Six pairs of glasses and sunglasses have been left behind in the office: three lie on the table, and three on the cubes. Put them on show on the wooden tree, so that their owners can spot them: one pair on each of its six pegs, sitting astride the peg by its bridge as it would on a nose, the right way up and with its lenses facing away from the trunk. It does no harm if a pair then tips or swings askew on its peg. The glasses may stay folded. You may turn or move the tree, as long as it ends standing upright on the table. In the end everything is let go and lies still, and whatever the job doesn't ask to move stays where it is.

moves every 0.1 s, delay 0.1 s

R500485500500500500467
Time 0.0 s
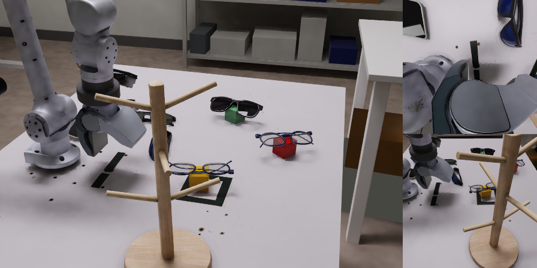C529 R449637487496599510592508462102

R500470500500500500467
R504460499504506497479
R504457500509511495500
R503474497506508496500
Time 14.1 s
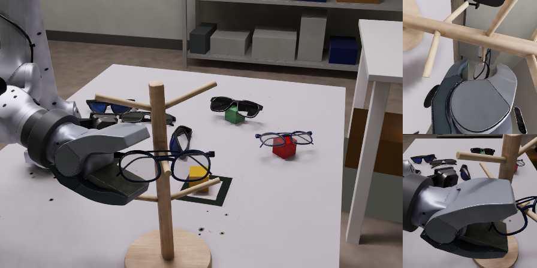C529 R481595394586522454529405508066

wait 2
R496501502
R486501508500500502500
R473502516500500503500
R465499523500501503500
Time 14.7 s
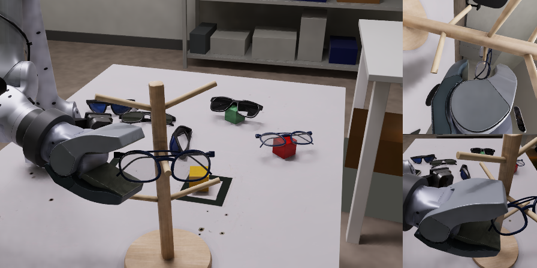C529 R475595397586524455532406509066

R462498528500502502500
R465494530498502500500
R471494528498503499500
R479494523499503499500
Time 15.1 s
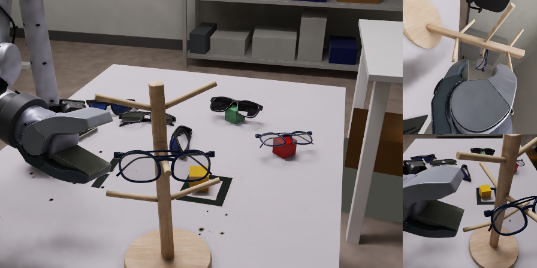C529 R462594410585525453533406510066

R487496514
R494498505
hold
hold
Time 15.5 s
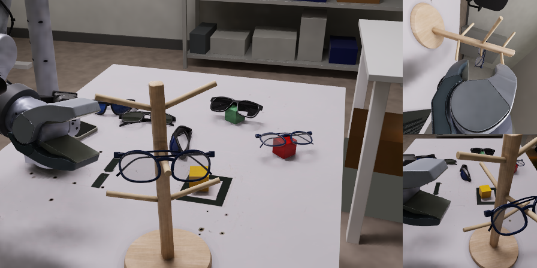C529 R459593413584524452533406510066

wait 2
R502501501501500499500
R506506505507500498500
R512513511516500496500
R517518517525499494500
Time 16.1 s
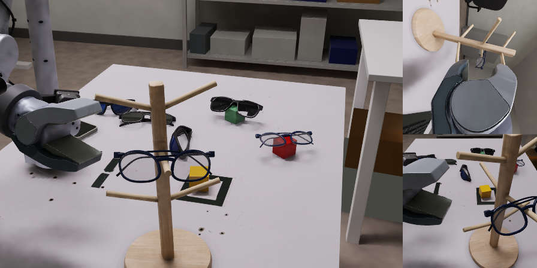C529 R461595415585526454529404499066

R521523524531499494500
R522527529536500495500
R524529537539500496500
R523530545542500498500
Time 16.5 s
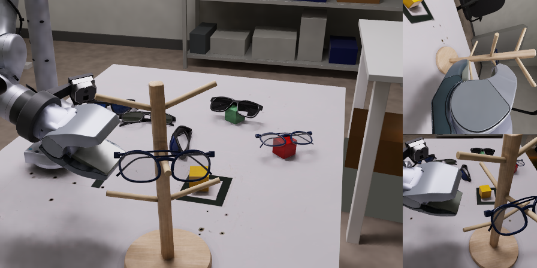C529 R470606427587539471521416450066

R521530552545499501500
R517528557546500504500
R512524560544501507500
R506520562541500510500
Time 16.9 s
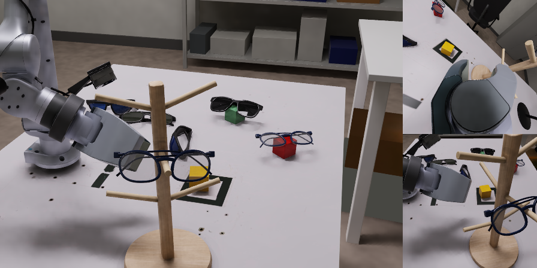C529 R476618450585553500521467408066

R501516561538500512500
R497512556534500513500
R494508550529499513500
R493504541523499512500
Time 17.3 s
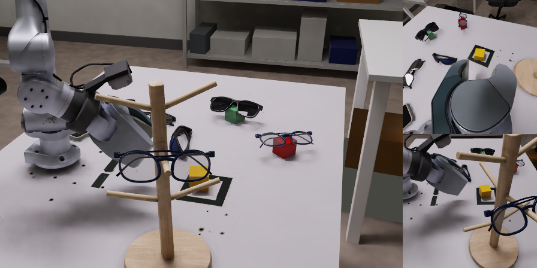C529 R475623474575560529520521404066

R494502529516500509500
R496501517509500505500
R498501508504499502500
R499501503
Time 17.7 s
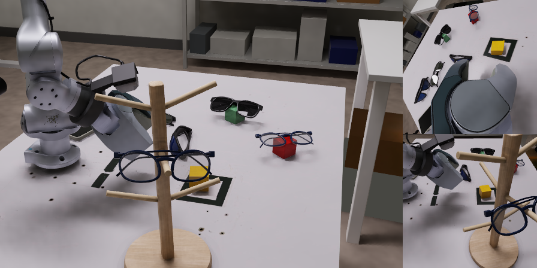C529 R474623482570560539518538409066

hold
hold
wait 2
R500502504501499502500
R500503507503497505500
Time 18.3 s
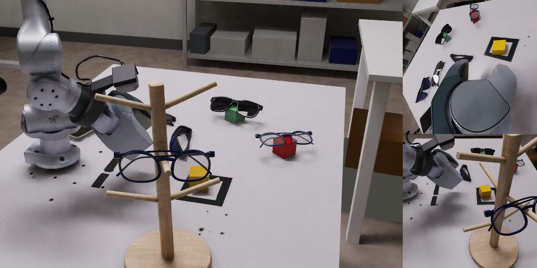C529 R473623482569561540518539410066

R500503511503496506500
R500504514504495507500
R499505517504494509500
R499506519504493511500
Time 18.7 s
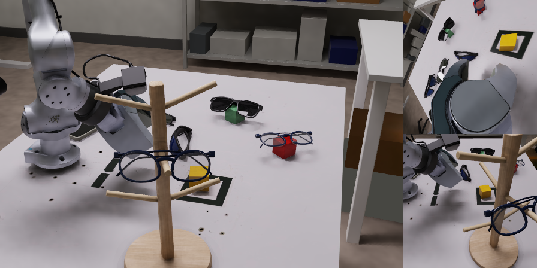C529 R473625488559565548518547413066

R498507521504492512500
R497507523504491513500
R496507524503491515500
R495507525501491516500
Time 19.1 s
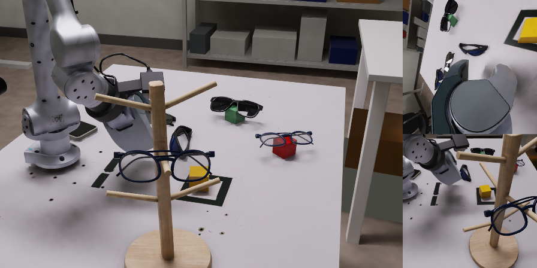C529 R472628496539572557516555418066

R494507525499491516500
R493507526498491516500
R493506526496491516500
R493506526494491515500
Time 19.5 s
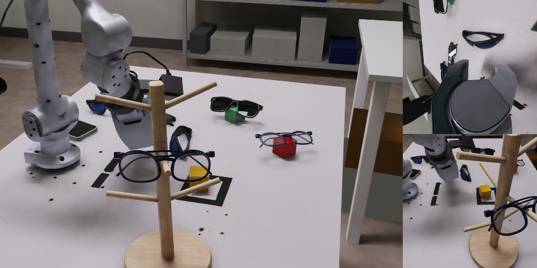C529 R469631506514581557510557418066

R492505526492492514500
R492504526491493512500
R492503526490493510500
R491503526489493509500
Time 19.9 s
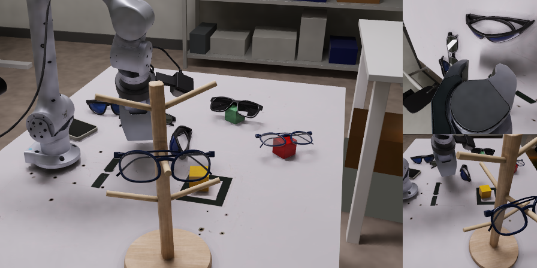C529 R466634516493588546506547412066

R491502526489494507500
R490501527489495505500
R490500527489495503500
R489500527489495501500
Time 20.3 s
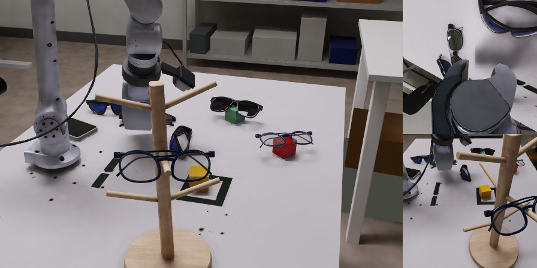C529 R462634526484594530506532405066

R489499527490496500500
R488498527491497499500
R487498525492497497500
R486498524494497496500
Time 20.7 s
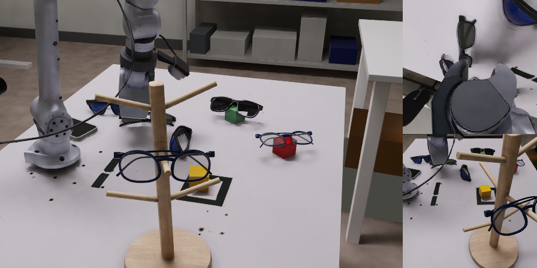C529 R458634536484597516508518402066

R486497523495498497500
R487497521496498497500
R488498518497498496500
R489498515498499497500
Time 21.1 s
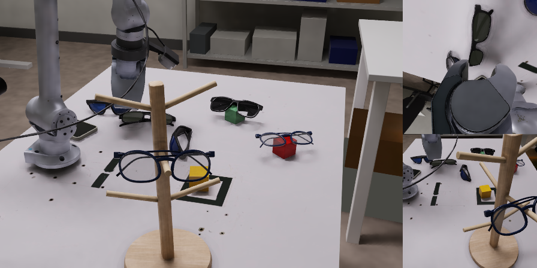C529 R453633544489599509510511401066

R491498513499499497500
R494498509
R496499506
R499499502
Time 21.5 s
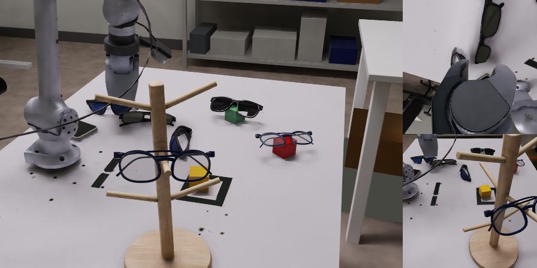C529 R450632547492599508511509401066

hold
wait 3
R500509499
R500527494
R497541486
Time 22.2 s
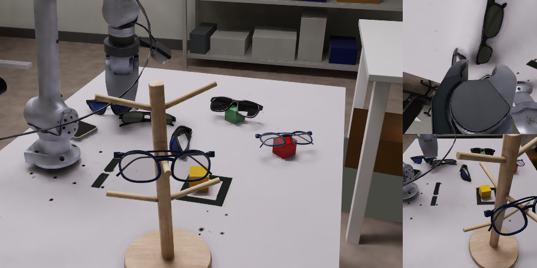C529 R450637548493599510512510401066

R495534484498499501500
R496516490
R499504498
hold
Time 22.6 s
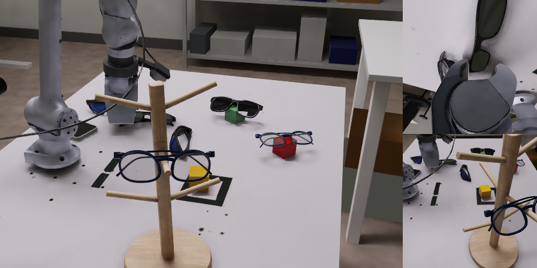C529 R449645544492599508512509401066

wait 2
R500500499500500500492
R500500498500500500492
R500501497500500500484
R500500497501500500484
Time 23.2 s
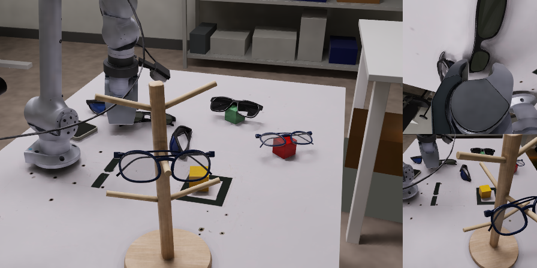C529 R449646543492599508512509401054

R500500498501500500484
R500500499500501500484
R500500500500500500488
R500500500500500500489
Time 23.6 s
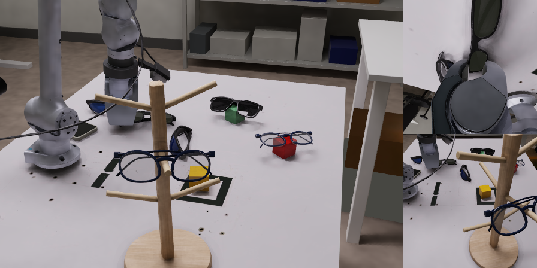C529 R449646543492599508512509401042

R500500500500500500492
R500495500
R500491500
R500483501
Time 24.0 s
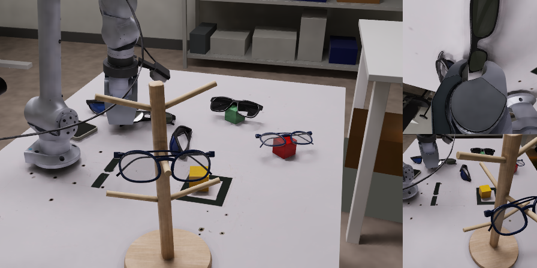C529 R449644542491599508512509401038

R501476501500500500492
R501466502501500500495
R501459502
R500500500500500500500
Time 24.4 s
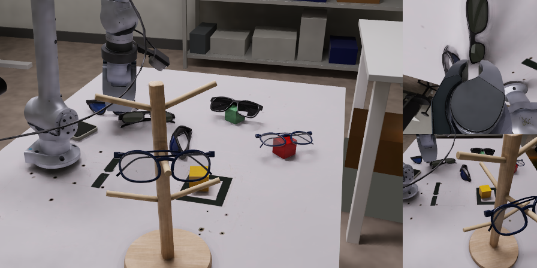C529 R448631542491599507512508401030

R500500500
R496494494
R502492503
hold
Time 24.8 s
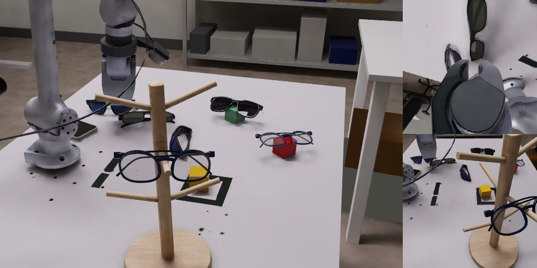C529 R448631542490599507512508401030

hold
R500495500500500500535
R500490500500500500535
R501482501501500500522
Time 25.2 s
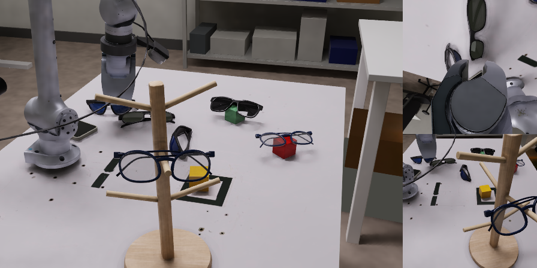C529 R448630542490599507512508401060

R501477501501500500505
R501485501
R501495501
hold
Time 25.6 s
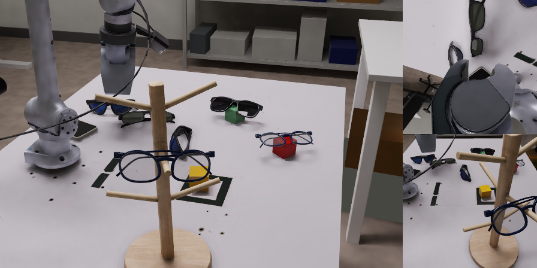C529 R448624542490599507512509401064

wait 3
R500500500500498499500
R500500500500496499500
R501501500500495499500
R501501499500493499500
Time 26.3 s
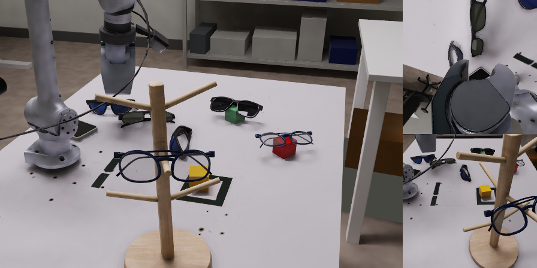C529 R449624542491599507516509402064

R501501499500491499500
R501502499500490499500
R502502498501489499500
R502502498501487499500
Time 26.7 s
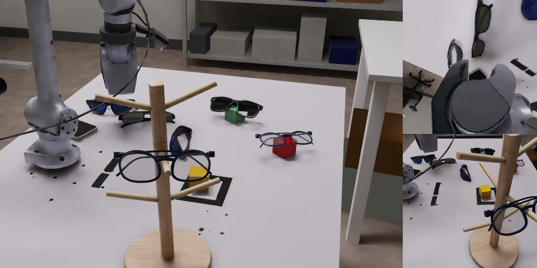C529 R449624541491599507531510406064

R502502498500486499500
R502503498500485499500
R503503498501484498500
R503503498501482498500
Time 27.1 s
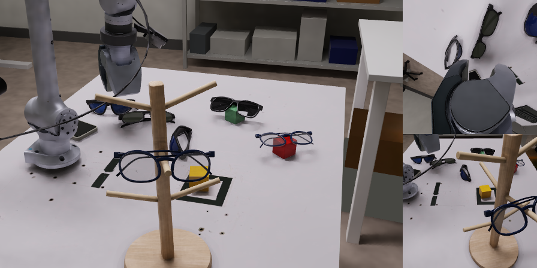C529 R450625541492599507552510415064

R503502497501481498500
R503503497500481498500
R503503497500481498500
R503503498501479498500
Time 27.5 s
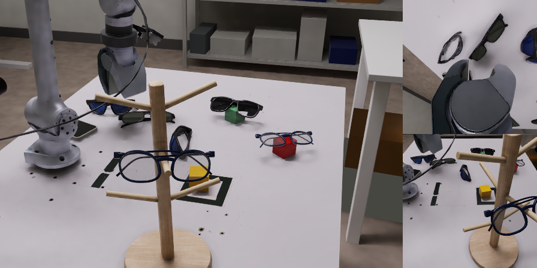C529 R451625540493600506575509434064

R503503498501478498500
R503503497500478498500
R503503497500478498500
R502503498501477499500
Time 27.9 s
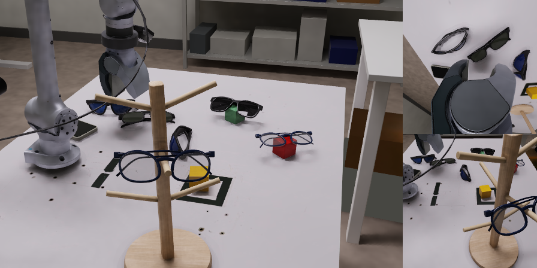C529 R452626539494600505593507464064

R502503498501476499500
R503503498500476498500
R503503497500476498500
R502503497500476499500
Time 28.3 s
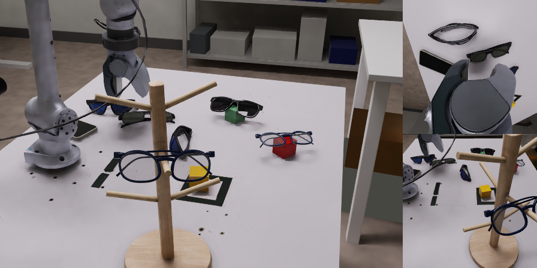C529 R453627539495600504600505500064

R502504497500476499500
R502504498500476498500
R501504497500476498500
R501503497500476499500
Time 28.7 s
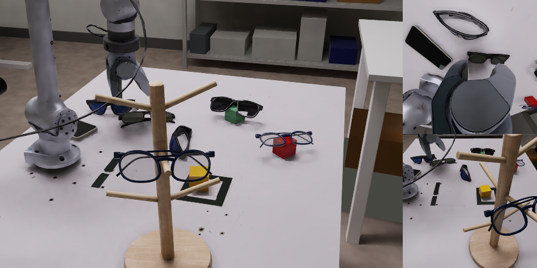C529 R454629538496600502593503537064

R501503497500476499500
R502503497500476499500
R501503497500477499500
R501503497500478499500
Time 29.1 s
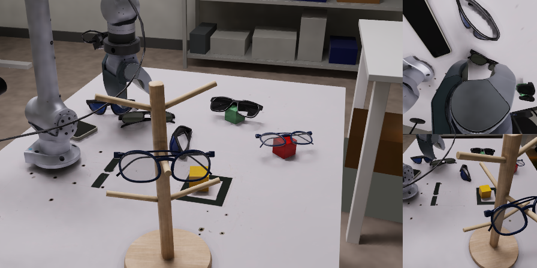C529 R454629537496600502574502568064

R501503497500478499500
R501502497499478499500
R501502497499479499500
R500503497500480499500
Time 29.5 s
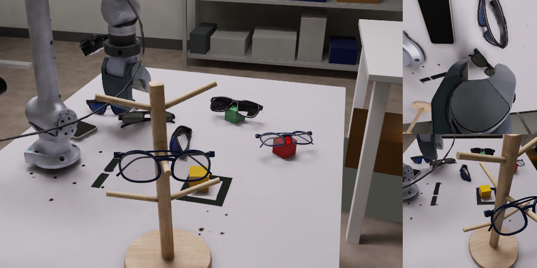C529 R455630536497600500547501588064

R500503497500480500500
R500502496499481500500
R501502497499483499500
R501503497499483499500
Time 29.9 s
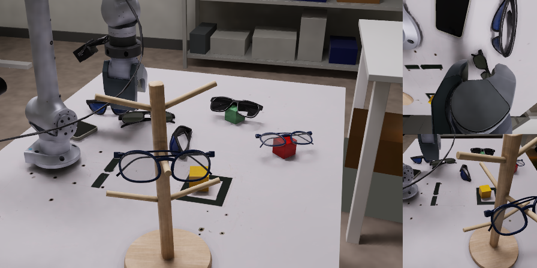C529 R455631535498600499520501598064

R500503497500484500500
R500502497500486500500
R500502498499487500500
R500502498499488500500
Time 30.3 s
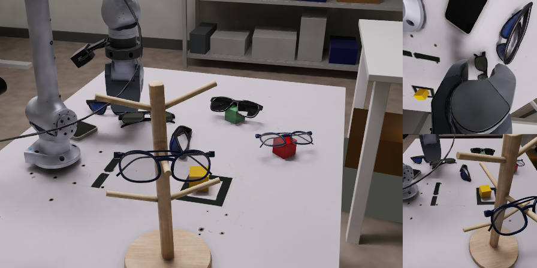C529 R455632534499600499498501600064

R500502498500489500500
R500501498500491500500
R500501498499493500500
R500501498499494500500
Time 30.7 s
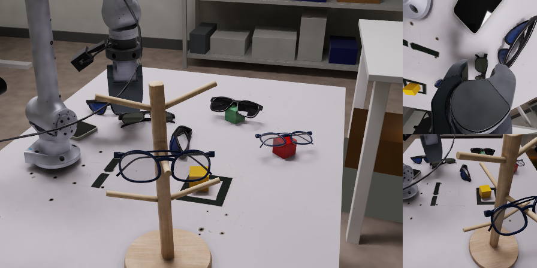C529 R455632533499600498484501599064

R500501499500495500500
hold
hold
hold
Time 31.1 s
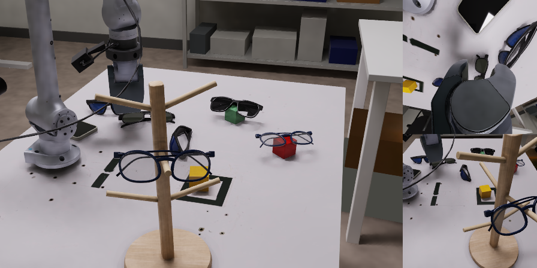C529 R455632533499600498480502598064

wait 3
R500508503
R499526511
R495540514
R493534509
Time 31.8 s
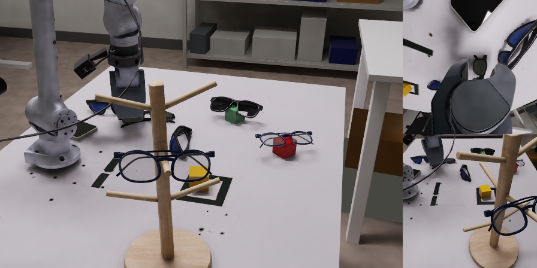C529 R456641537500600499480501598064

R494515503
R498503500
hold
hold
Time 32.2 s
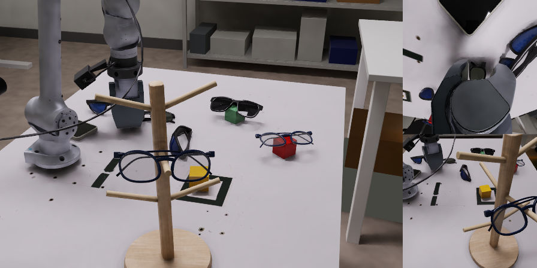C529 R454645538499600498480501598064

hold
R499500501500501500492
R499500502500501500492
R499500503500500500484
R499500503500500500484
R500500502500500500484
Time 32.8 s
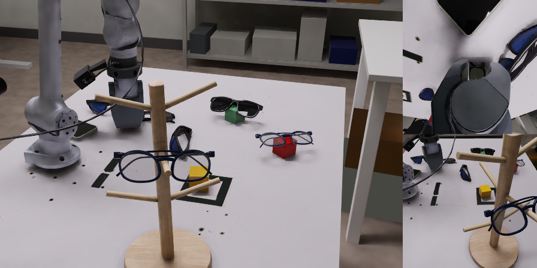C529 R454645538499600498480501598046

R500500501500500500486
R500500501500500500489
R500500501500500500492
R500496501500500500492
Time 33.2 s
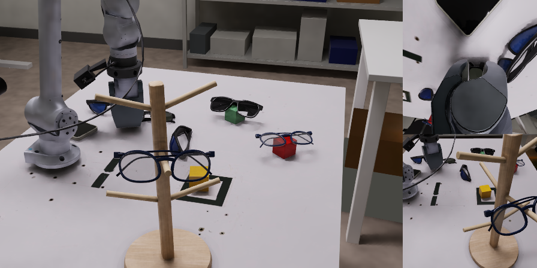C529 R454645539499600498480501598044

R500491501
R501483501
R501476501
R501466502
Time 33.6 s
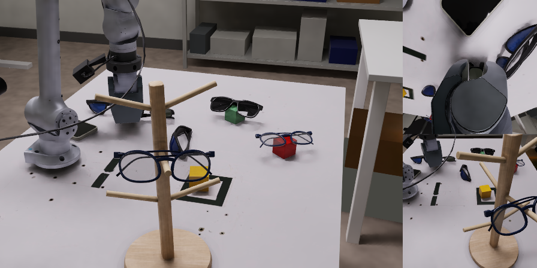C529 R454639538498600497480502598044

R502459502
R502474503
R502491503
hold
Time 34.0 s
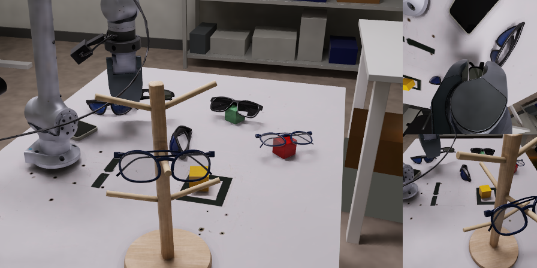C529 R454629538499600498480502598044

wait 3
R501500500
R502500498500502501490
R504499496501504501490
R507499493501505502490
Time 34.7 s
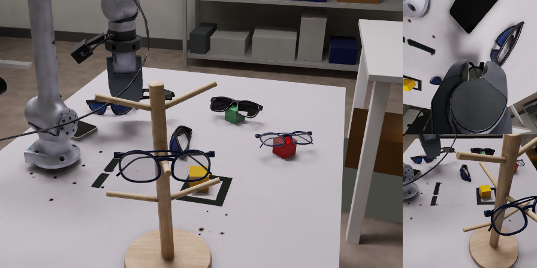C529 R455628538498600499483501598044

R509499491501506503490
R512499488502508503490
R513499486503509503490
R514498484503511504490
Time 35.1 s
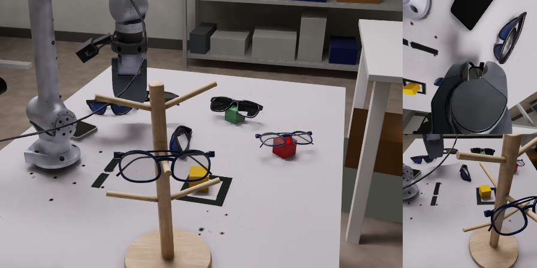C529 R459628534494600503492497600044

R515497481504512504490
R517497480505513504490
R517496478505515504490
R517495476506516503490
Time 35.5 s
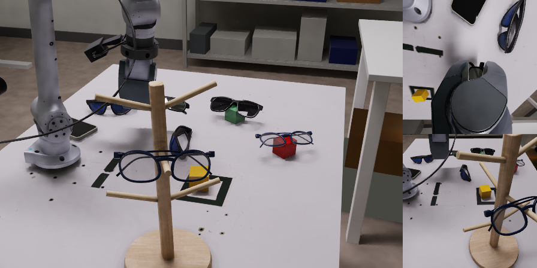C529 R464626527489599511510490599044

R517495474507516503490
R517494471508517502490
R517494470508519501490
R516493468508519500490
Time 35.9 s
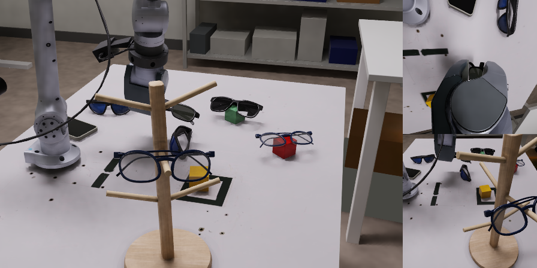C529 R471624516490596525533480592044

R515491466508519499490
R514490464509520497490
R512490462509520496490
R510490460508521496490
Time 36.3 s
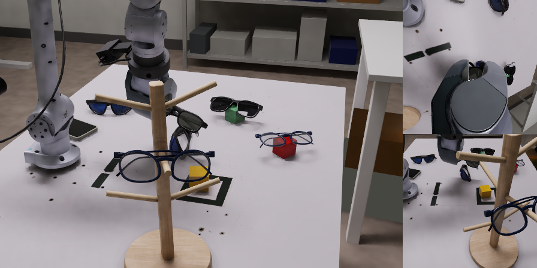C529 R476620503501592539554466577044

R509489458507521494490
R506488457506521493490
R503488457506521493490
R501487456505521492490
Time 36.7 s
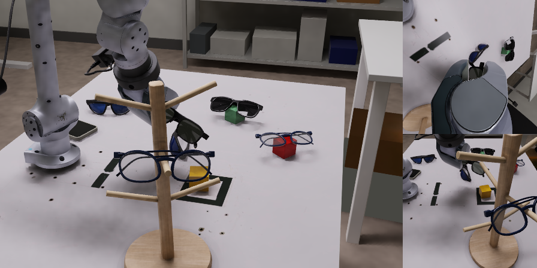C529 R479615487522587545569453556044

R498487455504521491490
R495487456502520491490
R492487457501520491490
R490487458501519491490
